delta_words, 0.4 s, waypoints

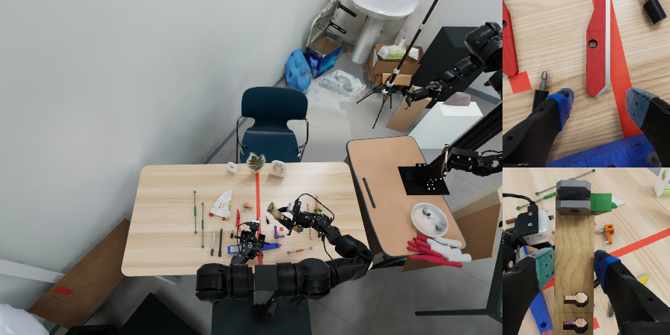R 125 1127 403, -86 39 33, 39 9 92, 32. L 23 1299 361, 11 81 58, 98 1 -20, 46. Camera 1329, 1 87 50, 100 -1 0

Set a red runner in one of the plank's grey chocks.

R close 32 L right 3 down 18 away 12 tipaway 0 close 1
